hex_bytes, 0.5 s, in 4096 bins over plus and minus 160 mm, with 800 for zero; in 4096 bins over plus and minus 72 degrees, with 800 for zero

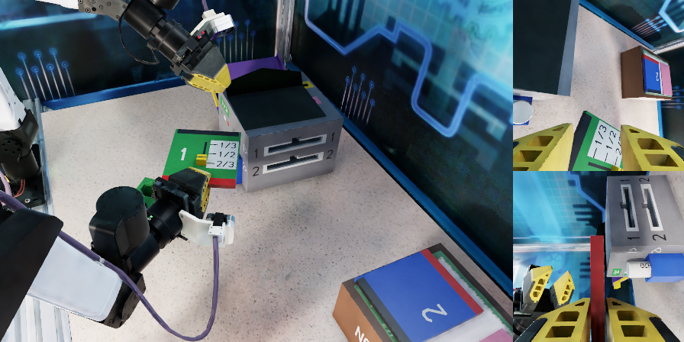R -69 485 508, 51 0 86, 0 100 0, 8. L -49 404 670, 76 59 -27, 29 -69 -67, 33. Camera 658, 2 67 74, 100 -3 0

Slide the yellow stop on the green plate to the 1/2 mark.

80A7F6802805809804FFF4B0B148DA9BD637BD1A14
